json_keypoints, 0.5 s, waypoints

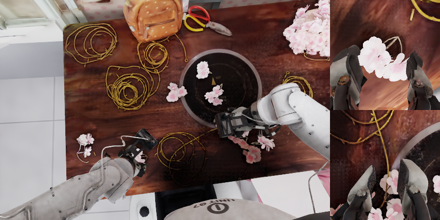R 290 -129 74, -8 64 -76, 100 4 -7, 31. L 231 167 24, 17 -22 -96, -79 -61 0, 60. Camera 227 73 930, 18 -3 -98, -16 -99 0
{"right": {"points": [299.6, -206.6, 164.9, 265.0, -130.4, 75.2, 315.9, -128.3, 71.9]}, "left": {"points": [210.2, 192.7, 139.6, 199.6, 142.2, 24.2, 262.4, 191.1, 24.5]}}

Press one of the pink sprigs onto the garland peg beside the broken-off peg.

{"right": {"points": [296.9, -124.1, 164.5, 246.4, -56.8, 75.4, 293.4, -40.2, 75.2]}, "left": {"points": [209.7, 192.9, 137.1, 215.1, 155.2, 21.7, 245.3, 178.7, 21.8]}}
